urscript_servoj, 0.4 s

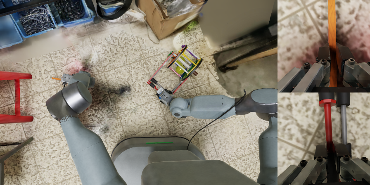R joints -6 65 -92 93 91 -25 45, 337 -51 52, 29 7 -95, 74 -64 18, 10. L joints -5 -61 134 -50 141 -18 -18, 420 569 12, 8 50 -86, 99 -17 0, 10. Camera 293 200 1105, 5 -9 -100, -1 -100 9
servoj([-0.1005, 1.1373, -1.6004, 1.6211, 1.5964, -0.4366, 0.7792]) # right
rq_move(230) # right
servoj([-0.0808, -1.0624, 2.3392, -0.8652, 2.4524, -0.3187, -0.3121]) # left
rq_move(230) # left

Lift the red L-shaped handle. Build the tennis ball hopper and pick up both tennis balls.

servoj([0.0578, 1.0129, -1.6023, 1.7350, 1.6566, -0.4804, 0.5295]) # right
rq_move(255) # right
rq_move(255) # left
